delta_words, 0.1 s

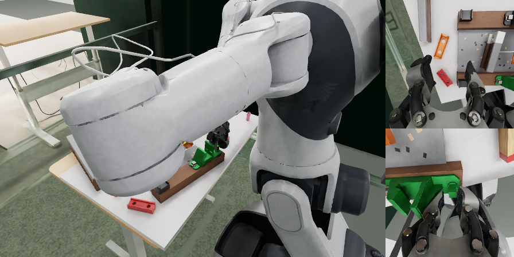R 99 625 719, 0 100 -2, 79 1 61, 22. L -214 482 591, -34 86 37, 75 0 67, 55. Camera 698, 0 60 80, 100 0 0

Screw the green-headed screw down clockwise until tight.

R left 1 down 2 away 5 tipaway 1 ccw 1 close 22 L right 0 tipaway 0 open 1
